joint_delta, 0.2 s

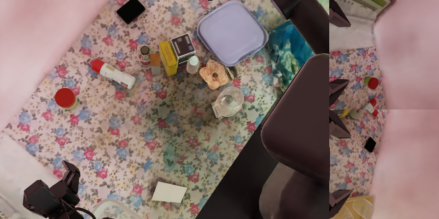R joints 9 -8 -18 -114 11 44 40, 470 -346 163, 80 20 -56, 26 -97 2, 107. L joints 9 9 16 -114 -9 45 -36, 471 334 155, 80 -21 -56, -25 -97 0, 107. Camera 205 189 1199, 12 -16 -98, -81 -59 0

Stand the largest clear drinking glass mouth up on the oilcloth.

R515483514485510501518489 L502521487489489517484500
